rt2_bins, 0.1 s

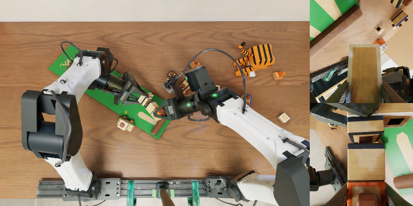R 247 15 149, -7 81 -59, 37 -53 -76, 31. L 305 70 142, -23 -82 -52, 57 -55 62, 31. Camera 65 33 784, 33 -1 -95, -1 -100 0

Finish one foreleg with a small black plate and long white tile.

0 132 126 126 124 126 124 255 125 129 126 130 130 125 255
